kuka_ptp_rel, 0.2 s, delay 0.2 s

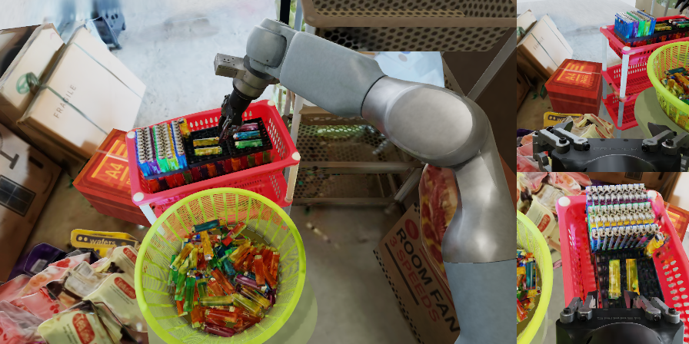R joints -123 -82 72 44 81 -22 -62, 690 -3 734, 14 40 -91, 98 -18 7, 37. L joints 132 -51 -112 -123 -54 33 48, 298 456 720, 76 -29 -59, -37 -93 -2, 104. Camera 132 71 1378, 53 -17 -83, -31 -95 0

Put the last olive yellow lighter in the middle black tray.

R: PTP_REL {A1 -0.10, A2 0.05, A3 0.05, A4 0.01, A5 0.07, A6 0.04, A7 0.15}
